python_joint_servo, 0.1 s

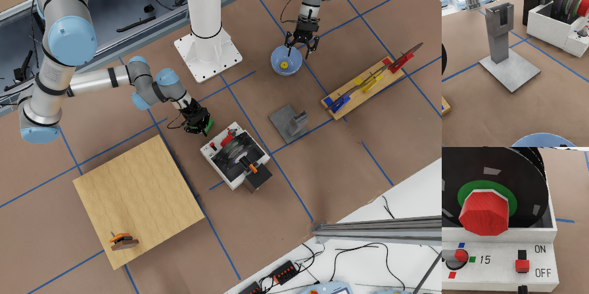R joints 15 -87 121 -65 65 67, 394 -234 112, 60 10 -79, 16 -99 0, 0. L joints -8 -71 -123 -154 -68 -38, 300 300 151, 51 -43 -75, -65 -76 0, 75. Camera 787 -377 1445, -22 13 -97, 50 86 0
right.servo_j([0.264, -1.519, 2.110, -1.141, 1.126, 1.177])
right.gripper.move(0.000)
left.servo_j([-0.143, -1.248, -2.141, -2.682, -1.179, -0.670])
left.gripper.move(0.075)

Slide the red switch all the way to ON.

right.servo_j([0.256, -1.523, 2.103, -1.130, 1.115, 1.182])
left.gripper.move(0.076)
